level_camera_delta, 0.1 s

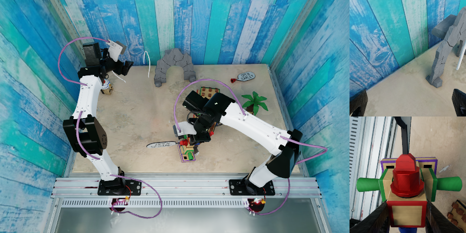R 50 736 303, -33 93 -16, -21 9 97, 31. L -253 643 681, 42 44 79, 82 18 -54, 87. Camera 943, -2 87 49, 100 2 0

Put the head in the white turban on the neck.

R499517500508480493469 L467520518488482497501
